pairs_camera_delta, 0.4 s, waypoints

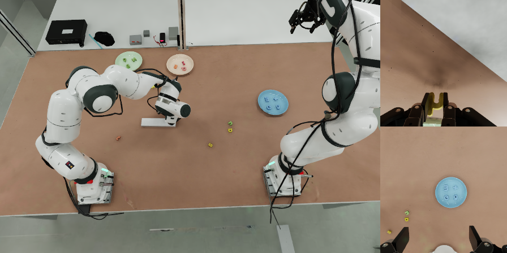R 513 -434 973, -1 49 87, 100 -3 3, 89. L -191 -138 1378, -48 -16 86, -73 61 -29, 24. Camera 1197, 0 -45 -89

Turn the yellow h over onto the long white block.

L: position x=+3 y=-6 z=-36 rotation rx=-5.5 ry=+4.4 rz=+0.9 grip=-24
